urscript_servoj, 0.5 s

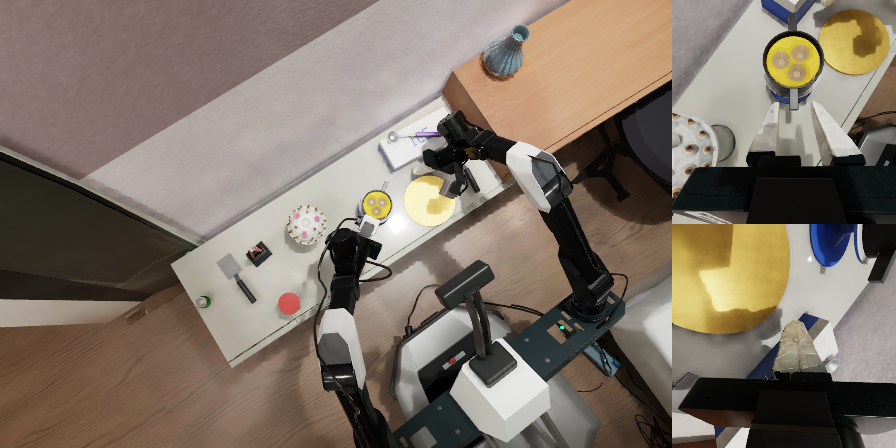R joints 6 116 -103 25 32 -133, 498 -196 54, 24 61 -75, 53 57 63, 0. L joints -34 107 -86 2 -7 33, 447 29 119, 36 -61 -70, -86 -51 0, 37. Camera 350 197 1418, 12 -8 -99, -59 -81 0
servoj([0.0981, 2.0224, -1.8047, 0.4327, 0.5668, -2.3179]) # right
rq_move(255) # right
servoj([-0.6011, 1.8608, -1.5020, 0.0286, -0.1259, 0.5771]) # left
rq_move(162) # left

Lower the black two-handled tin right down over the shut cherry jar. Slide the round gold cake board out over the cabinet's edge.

servoj([0.1076, 2.1010, -1.9487, 0.5223, 0.5570, -2.3788]) # right
rq_move(165) # left
